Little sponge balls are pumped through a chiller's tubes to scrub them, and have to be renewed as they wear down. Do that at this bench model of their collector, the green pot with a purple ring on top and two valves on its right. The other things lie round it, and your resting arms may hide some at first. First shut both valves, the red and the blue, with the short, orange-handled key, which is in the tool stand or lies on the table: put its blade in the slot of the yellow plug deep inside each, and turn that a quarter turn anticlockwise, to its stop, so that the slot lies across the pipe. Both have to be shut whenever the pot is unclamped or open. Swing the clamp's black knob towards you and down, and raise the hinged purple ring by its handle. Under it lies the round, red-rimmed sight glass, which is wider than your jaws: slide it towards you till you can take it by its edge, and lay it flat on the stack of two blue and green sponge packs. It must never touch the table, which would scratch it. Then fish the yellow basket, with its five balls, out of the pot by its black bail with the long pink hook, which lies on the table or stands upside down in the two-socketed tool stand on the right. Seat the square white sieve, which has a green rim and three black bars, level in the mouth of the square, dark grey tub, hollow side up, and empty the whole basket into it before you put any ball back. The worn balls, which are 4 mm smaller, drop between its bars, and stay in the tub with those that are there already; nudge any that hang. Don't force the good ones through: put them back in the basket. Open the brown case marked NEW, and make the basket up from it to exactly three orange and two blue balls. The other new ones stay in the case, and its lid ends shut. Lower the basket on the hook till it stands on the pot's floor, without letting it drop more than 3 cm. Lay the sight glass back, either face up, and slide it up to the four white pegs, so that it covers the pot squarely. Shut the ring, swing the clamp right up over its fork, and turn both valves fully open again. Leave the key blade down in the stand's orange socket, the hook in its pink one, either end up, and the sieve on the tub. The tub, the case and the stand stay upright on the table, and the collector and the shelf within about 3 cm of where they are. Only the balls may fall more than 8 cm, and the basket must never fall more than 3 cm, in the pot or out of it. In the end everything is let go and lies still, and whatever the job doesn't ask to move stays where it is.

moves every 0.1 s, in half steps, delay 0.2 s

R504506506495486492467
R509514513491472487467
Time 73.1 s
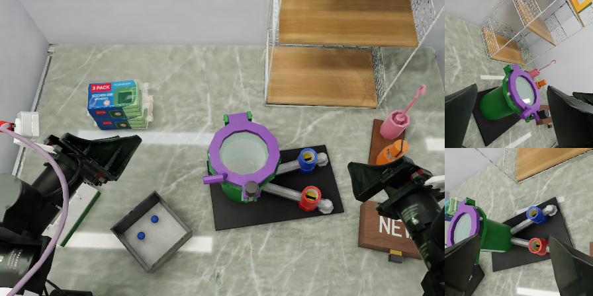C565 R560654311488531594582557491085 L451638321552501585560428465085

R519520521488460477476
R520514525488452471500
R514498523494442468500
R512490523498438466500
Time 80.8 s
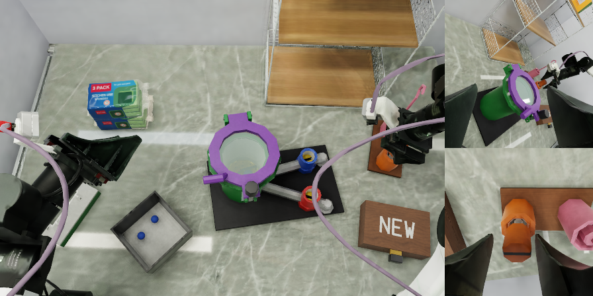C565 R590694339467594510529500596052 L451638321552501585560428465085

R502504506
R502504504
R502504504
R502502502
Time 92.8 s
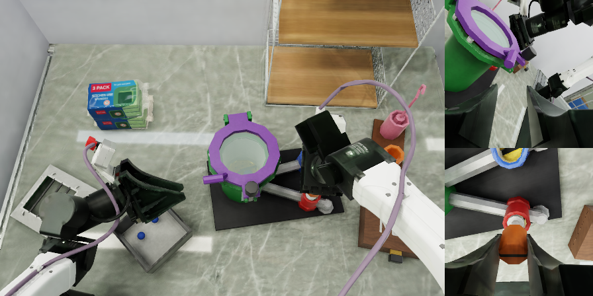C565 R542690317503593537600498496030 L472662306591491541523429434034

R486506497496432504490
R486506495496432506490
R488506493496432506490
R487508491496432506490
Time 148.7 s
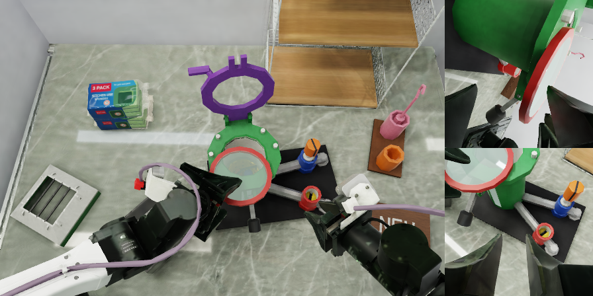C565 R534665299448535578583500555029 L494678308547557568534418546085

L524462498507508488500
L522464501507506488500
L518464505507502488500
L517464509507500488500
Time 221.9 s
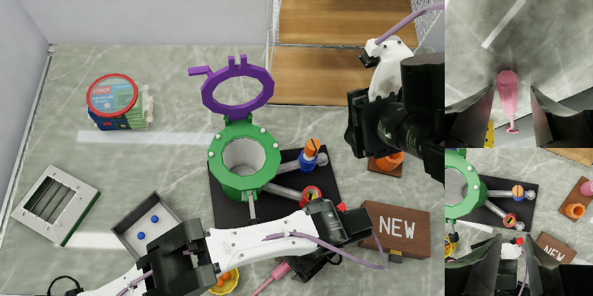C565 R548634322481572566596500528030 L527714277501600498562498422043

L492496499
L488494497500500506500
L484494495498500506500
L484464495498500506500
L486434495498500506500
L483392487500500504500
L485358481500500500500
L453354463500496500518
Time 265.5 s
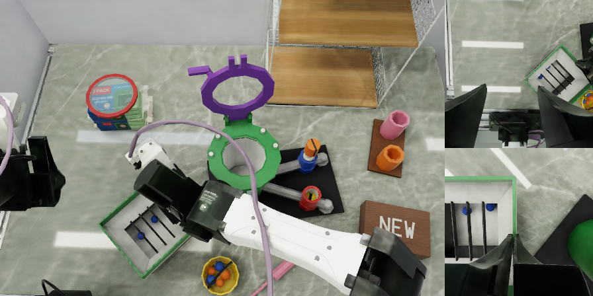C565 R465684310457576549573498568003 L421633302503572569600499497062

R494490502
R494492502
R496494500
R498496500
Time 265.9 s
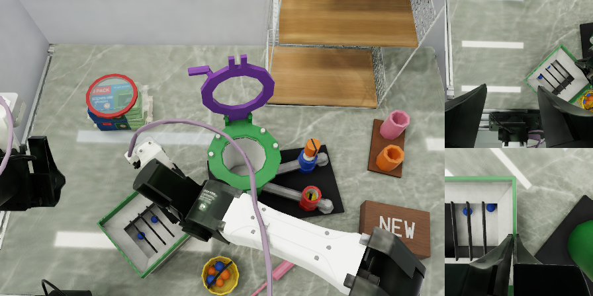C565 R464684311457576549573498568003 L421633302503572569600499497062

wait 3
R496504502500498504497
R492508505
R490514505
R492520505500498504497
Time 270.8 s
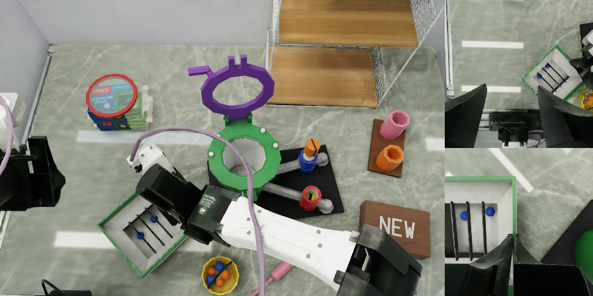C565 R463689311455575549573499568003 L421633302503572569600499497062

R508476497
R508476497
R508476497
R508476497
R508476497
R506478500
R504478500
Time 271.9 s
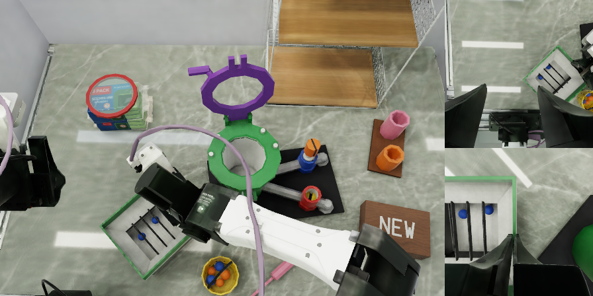C565 R464689311457577548573498568003 L421633302503572569600499497062

R496490504
R492496507
R490500507
R490500507
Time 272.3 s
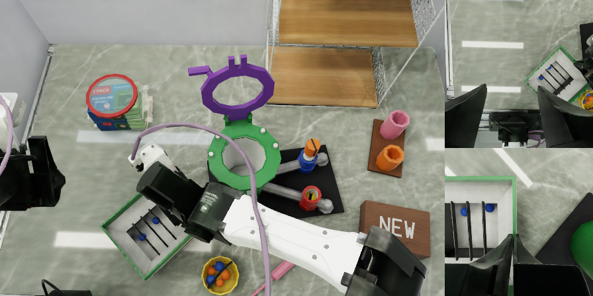C565 R465687310457577548573499568003 L421633302503572569600499497062

R490500507
R490500505
R492502505
R494502502
R498504502
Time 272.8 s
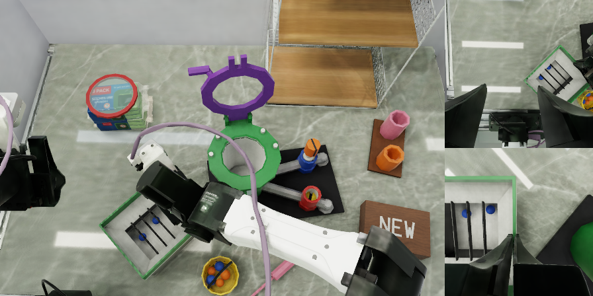C565 R464686310456576548573499568003 L421633302503572569600499497062

R500506500
R500508500
R500508500
R502508500
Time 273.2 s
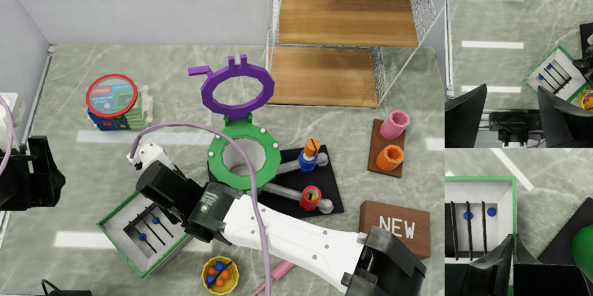C565 R464686311455575549573499568003 L421633302503572569600499497062

R502508500500498500497
R504510500
R506514498
R510522495
R512528493
R512530493
R512530493
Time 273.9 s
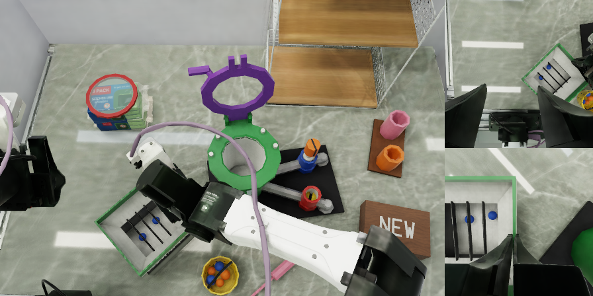C565 R463686312454574549573500568003 L421633302503572569600499497062

R512532493498496494497
R514532493498498494497
R512526493498498494497
R514526493498498494497
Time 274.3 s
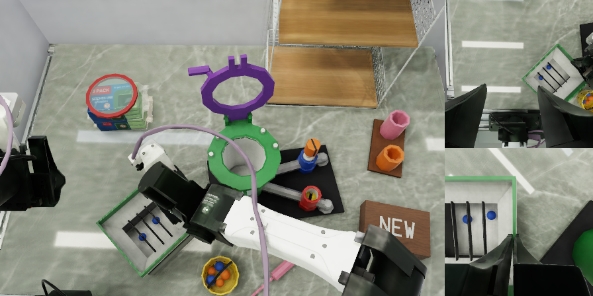C565 R463688312454573549573500568003 L421633302503572569600499497062

R514526493498498494497
R513524491498498494497
R513524491495498492497
R515524491495498492497
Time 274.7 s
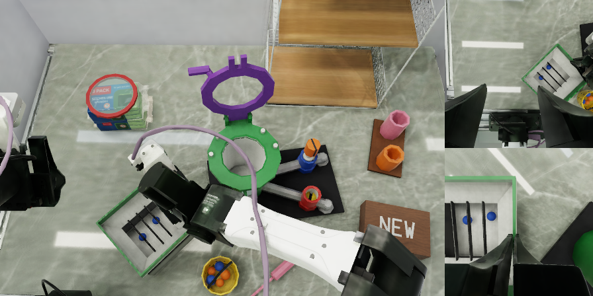C565 R463688312453573550573500569003 L421633302503572569600499497062

R517524491495498490497
R517522491495498490497
R517522491495500490497
R517522491495500490497
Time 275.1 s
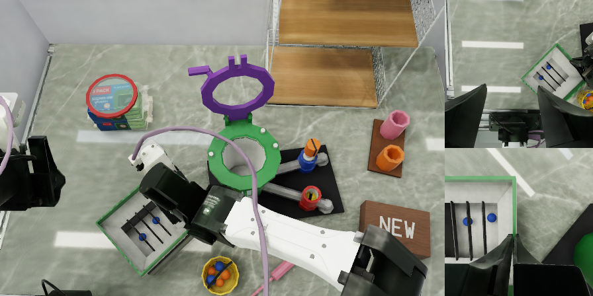C565 R462688312452572550573500569003 L421633302503572569600499497062

R517522491495500490497
R515520491495500490497
R514516493495500492497
R514516493495500492497
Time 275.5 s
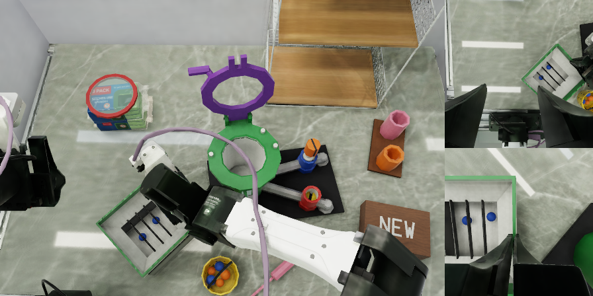C565 R463689312452572550572500569003 L421633302503572569600499497062

R512514493495500492497
R506504498498500496497
R500494502500502502497
R500492500
R502488498
R504490496
R507490491
R509490489
R511490487
R507490491
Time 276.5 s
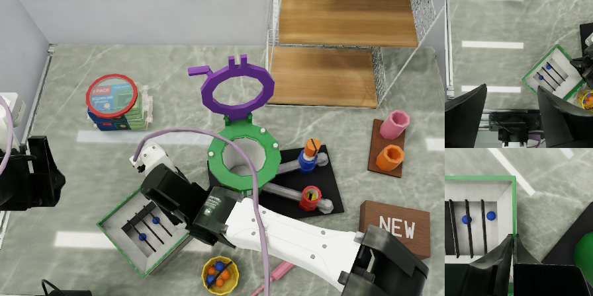C565 R463689311452573549572501569003 L421633302503572569600499497062

R504488494
R500484498
R500484498
R500484498
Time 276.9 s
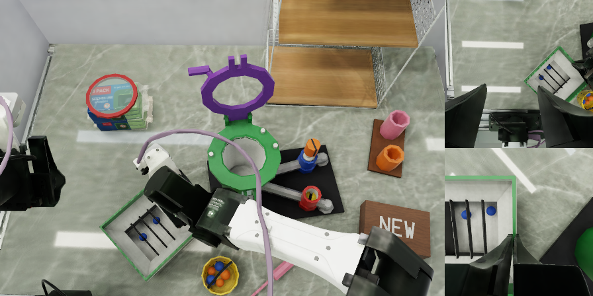C565 R465689310453574548572501569003 L421633302503572569600499497062

R500486498
R500484498
R498486500
R496486500
R496486502504500504497
R496486504504502504497
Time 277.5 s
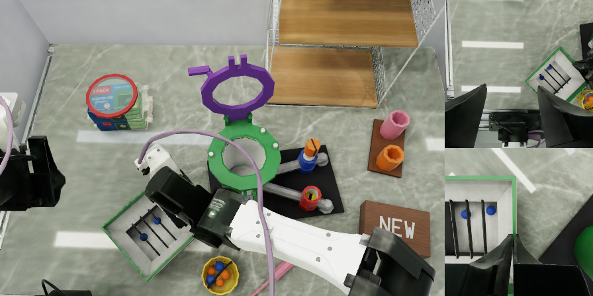C565 R465689310453574548573501569003 L421633302503572569600499497062

R496486504504500504497
R492486505504500504497
R492488507504500506497
R492488507504500506497
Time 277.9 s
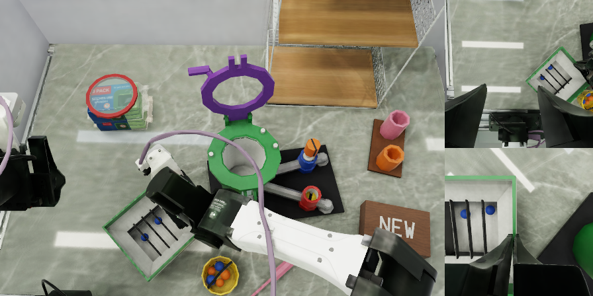C565 R466689310454574549573500568003 L421633302503572569600499497062

R492488505504500506497
R490488505
R490490505
R490490507
R494494504498500502497
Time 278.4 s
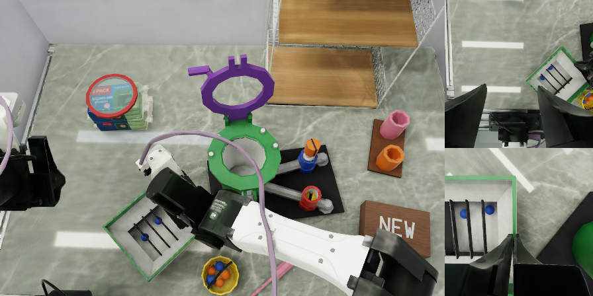C565 R466689309454574550573500568003 L421633302503572569600499497062

R496498502496498496497
R492496503494498496497
R486494503494498496497
R482496505494498498519
R480500505494498500519
R484508503494498498517
R490518499492498497500
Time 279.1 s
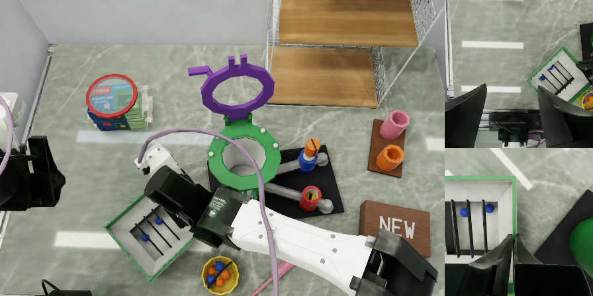C565 R467687309456575549573499568012 L421633302503572569600499497062

R492508499492498497500
R492494499492498497500
R480466505496498502500
R471440510499498508500
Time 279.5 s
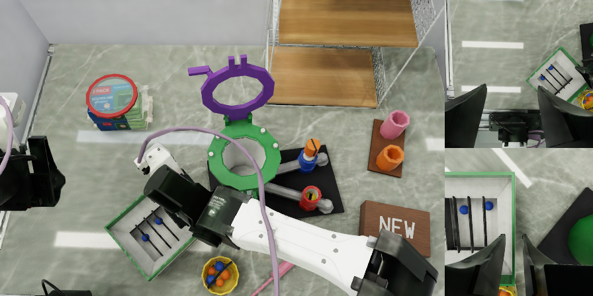C565 R468687309457577548573498568021 L421633302503572569600499497062

R473454510499500508500
R478474507496500506500
R486498503
R488506501
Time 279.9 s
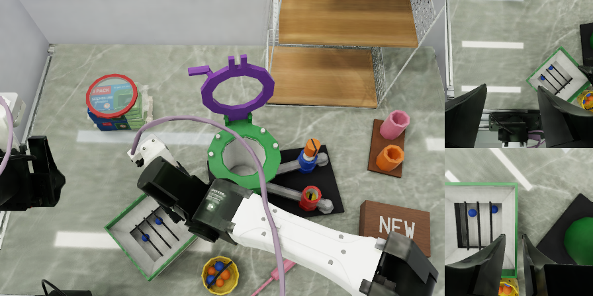C565 R466679310455575549573499568021 L421633302503572569600499497062

R484504503
R482502505
R482502505
R486508503
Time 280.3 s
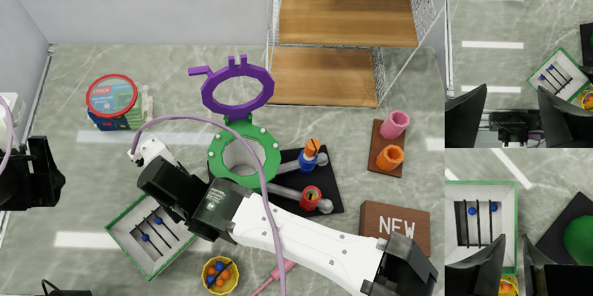C565 R466679310456575549573498568021 L421633302503572569600499497062

R492512501
R498508500
hold
R500496502
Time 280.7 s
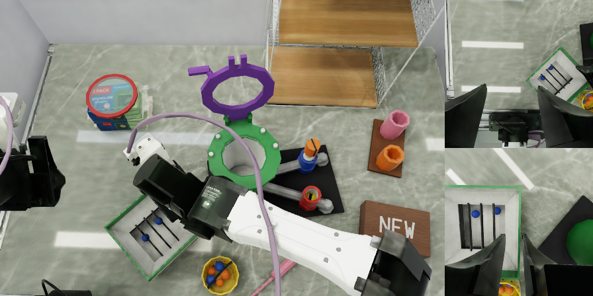C565 R464680310455576547572500569021 L421633302503572569600499497062

R500496502
R500496502
R500496502
R500496502
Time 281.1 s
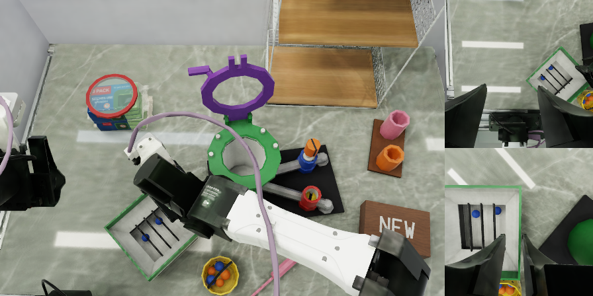C565 R464680310455576547573501569021 L421633302503572569600499497062

R500496502
R500496500
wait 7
R514470497500502498500 L522512497508506499468
R526444492500504494500 L546524491516510501468
R531436490500506494500 L551528491518512501476
R557446480496512494522 L555532486518510497500
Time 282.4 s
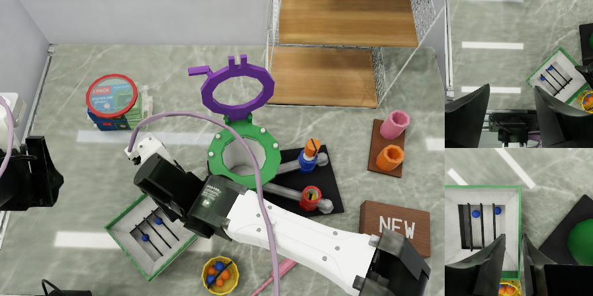C565 R465679310455576547573501569021 L423634302504571570600499495043

R584470466491516491522 L550532493518504495500
R603486455489520489517 L560542492514506493500
R592500464489518489500 L548534495510504495500
R592508464489520489500 L546534497510500493500
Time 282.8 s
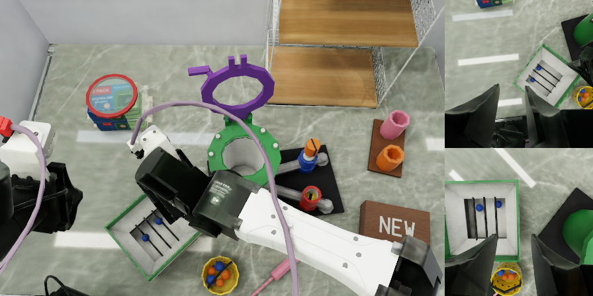C565 R469671308457577547575502566042 L433638297515564575598499481030

R592514464489522489500 L548534495512498493500
R605520457487524487500 L561546486514504493500
R588514464489520489500 L546536491512502495500
R586506466489520489500 L540532495514496493500
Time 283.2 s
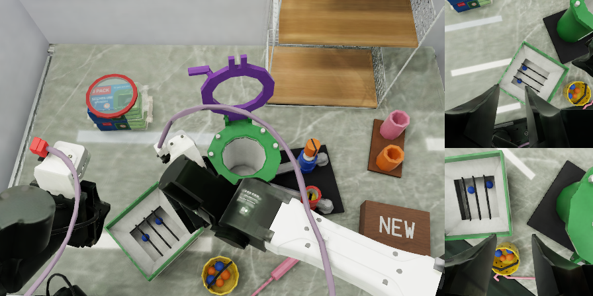C565 R481669302462579547580503560043 L443644293525561575596497471030

R590510466489522489500 L544534497514496493500
R604518459487524487500 L561544488516504493500
R590520464489520487500 L548536491512502495500
R590512464489520489500 L546532495514500493500
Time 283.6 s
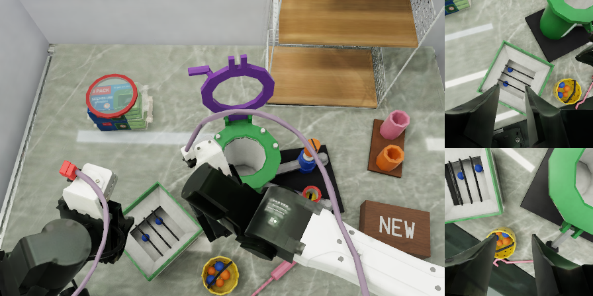C565 R492668297467582547586505551043 L454651288535557575592495461030

R590514464487520487500 L548530495513500491500
R603522457485522485500 L563544486516506493500
R590522462487520485500 L551538487512506497500
R590522460487520485500 L551538489512506495500
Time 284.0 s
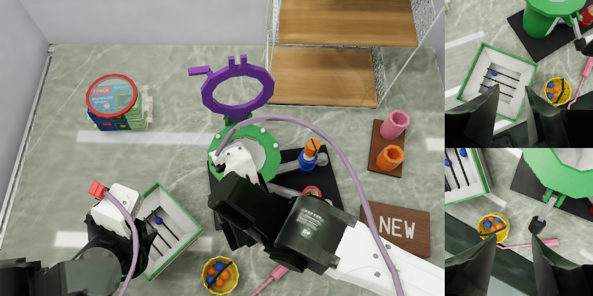C565 R501667293470583546589507545043 L461655286541553574589494455030

R592524460485520485500 L555536490514506495500
R603530457483522485500 L567548482514512495500
R592526464485520485500 L555540484512510495500
R588528464485518487500 L557538484514510495500
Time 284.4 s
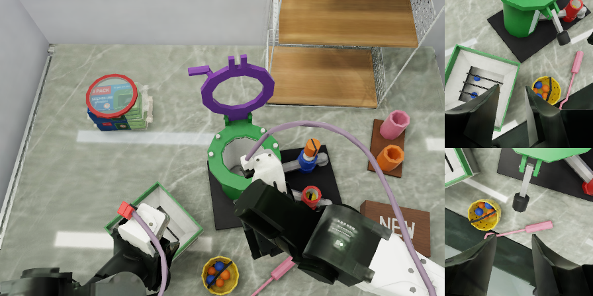C565 R513667288476586545593507536043 L471662281550549572584493446030

R586532466483518489500 L559536484516512493500
R596544464481520487500 L569540477518516493500
R580536467483516489500 L553534485514512497500
R578538467481514489500 L551536489516510497500
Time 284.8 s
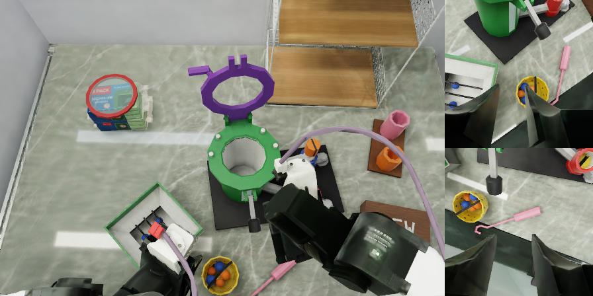C565 R523667286480587545596508527043 L480668277556546569580494440030

R582546469479516489500 L551538489516510495500
R594556468477518489500 L555550484518512495500
R602558465477516489500 L537564490514510501500
R600556465477514489500 L518564497512504501500
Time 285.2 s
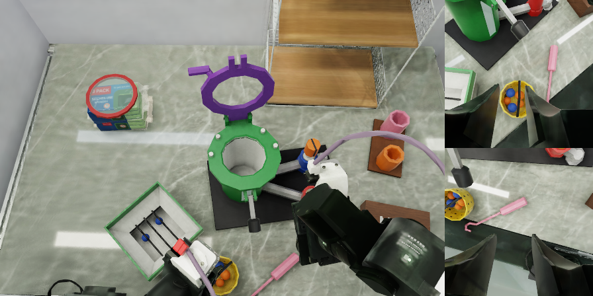C565 R536671284486589543599509513043 L489676273562542566574496433030

R594556468477510489500 L502560504510500501500
R592558470477508489500 L498542504508500501500
R590558470477506489500 L496524504508498501500
R590556470479506489500 L496508504506498502500
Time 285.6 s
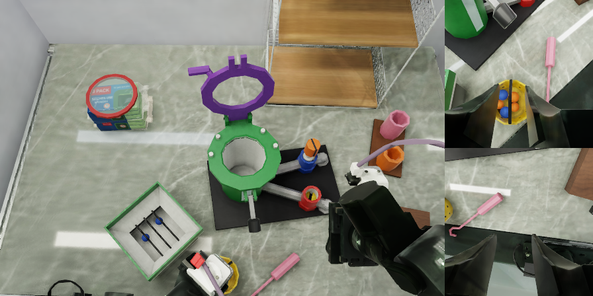C565 R549675283491591541600510500043 L492685272564541565572498430030

R590554470479504489500 L494506504506498502500
R588552472479502491500 L490512507506498506500
R583550475479500491500 L488512507506498506500
R561544478482494493500 L488514505506498506500
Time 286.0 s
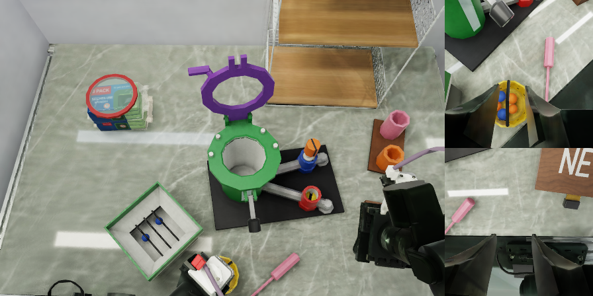C565 R566681282500593537599506484043 L493685272565539565572497430030

R547540477484490495500 L490512505504498506500
R537538478484490497500 L494506502
R534538476482494499500
R529536476482494499500
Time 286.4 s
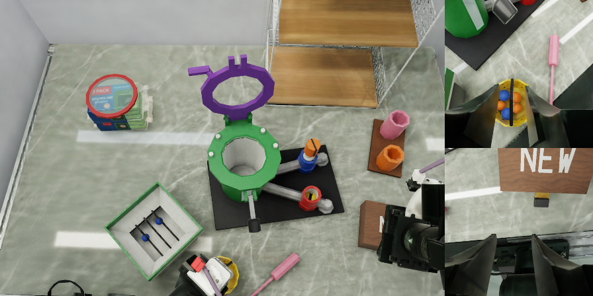C565 R575684280505594534598502479043 L492687273564539566572500431030

R521532479482492501500
R515530479484492503500
R511530481484492503500
R509530481486494503500
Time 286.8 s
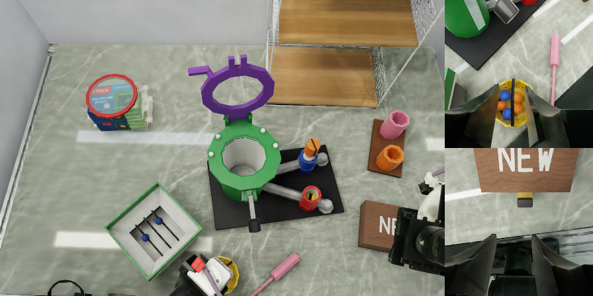C565 R581686279509595531597499476043 L491687273563539567572501431030

R507530480486494503500
R509528479486496505500
R503524482486494505500
R497524484488492505500
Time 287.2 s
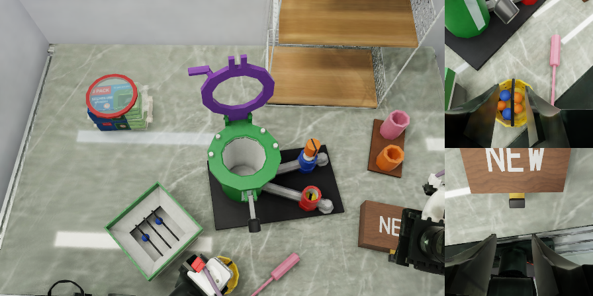C565 R584688278510595528597498475043 L491687273563539567572501431030

R491522485488490507500
R489522485488492507500
R489520485488492507500
R489520485488494507500
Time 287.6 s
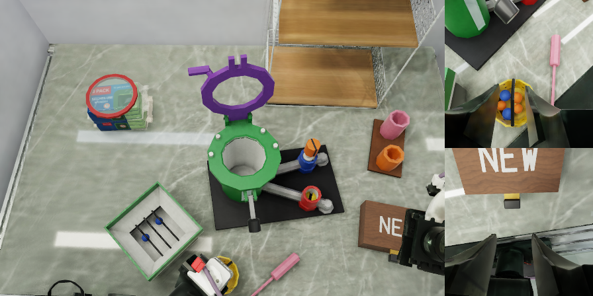C565 R585688278510596528597497475043 L491687273563539567572501431030

R491518485490494505500
R493512488492496505500
R495506492
R496502494
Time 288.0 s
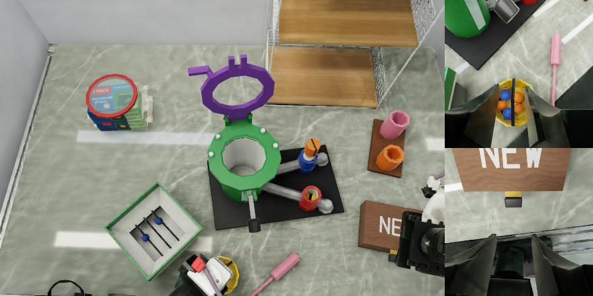C565 R584690277507597525597498477043 L491687273563539567572501431030

R498500494
R498500494
R500500496
hold
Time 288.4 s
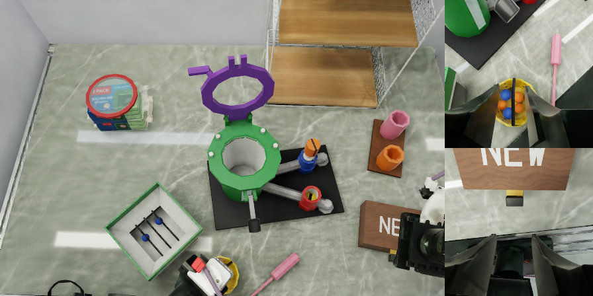C565 R584691276506597524598499478043 L491687273563539567572502431030

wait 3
L504506500498500494500
L508514497497500488500
L508524497497500488500
L506536498497500490500
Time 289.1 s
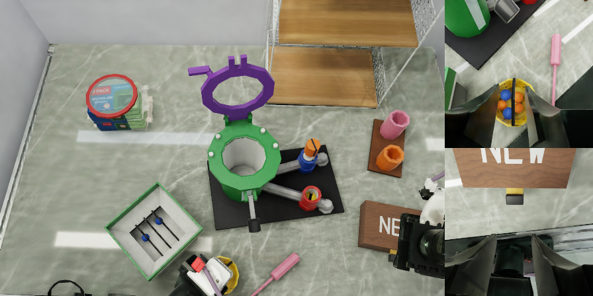C565 R584691276506597523598499478043 L491687273563539567572501431030

L504536498
L504530498500500496500
L502524498
L500522498500500500500
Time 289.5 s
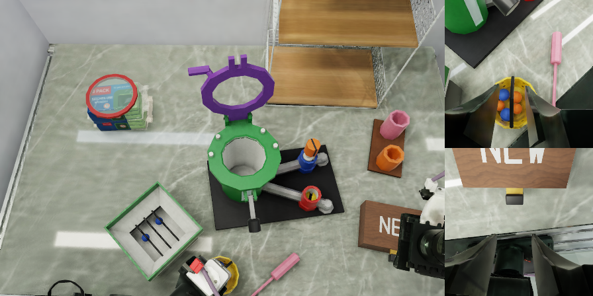C565 R584691276506597523598499478043 L491691273564538567572499431030

L496526500
L496528500500500504500
L494526498
L496520498
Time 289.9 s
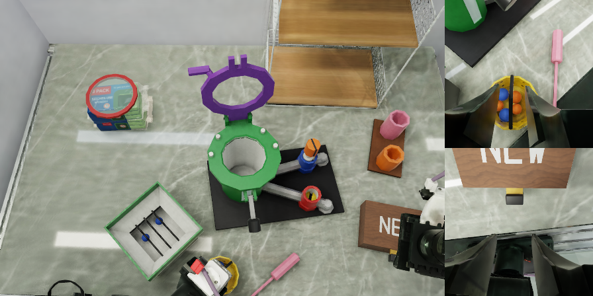C565 R584691276506597523598499478043 L492693273564538567572499431030

L496514498
L498512498
L498512498
L498512498
L496510500
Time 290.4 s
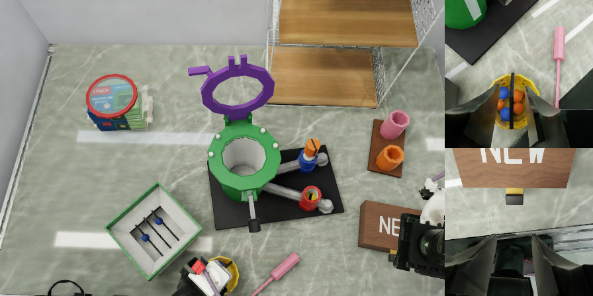C565 R584691276506597523598499478043 L491694273564538567572500431030

L498506498
hold
hold
hold
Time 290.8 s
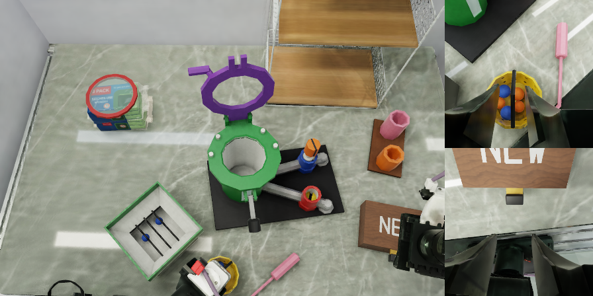C565 R584691276506597523598499478043 L491696273564539567572500431030

hold
hold
L498500502500500500470
L498500502500500500470
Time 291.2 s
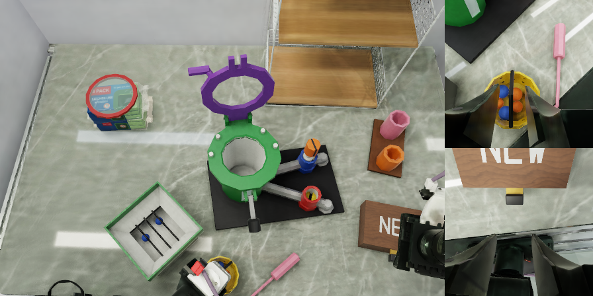C565 R584691276506597523598499478043 L491696273564538566572500431030

L498500502500500500481
hold
hold
hold
